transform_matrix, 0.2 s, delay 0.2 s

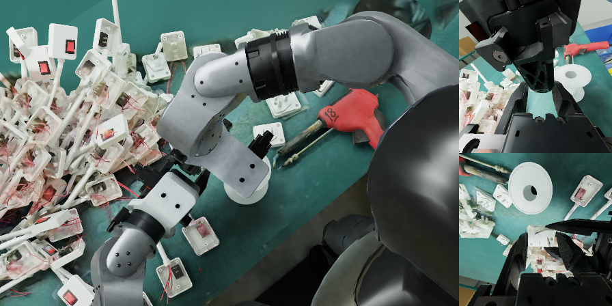R 273 49 103, 11 -11 -99, -25 96 -13, 43. L 272 64 102, 35 -90 -26, -91 -27 -32, 34. Camera 63 165 770, 27 -20 -94, -62 -78 -1
right matrix: -0.962 -0.253 0.107 0.273 -0.264 0.958 -0.110 0.049 -0.074 -0.134 -0.988 0.103; gripper: 0.043
left matrix: -0.213 -0.911 0.354 0.272 -0.351 -0.266 -0.898 0.064 0.912 -0.316 -0.263 0.102; gripper: 0.034

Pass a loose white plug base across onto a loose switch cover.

right matrix: -0.961 -0.254 0.108 0.273 -0.266 0.957 -0.114 0.048 -0.075 -0.138 -0.988 0.104; gripper: 0.053
left matrix: -0.214 -0.911 0.354 0.271 -0.351 -0.267 -0.898 0.064 0.912 -0.316 -0.262 0.101; gripper: 0.024
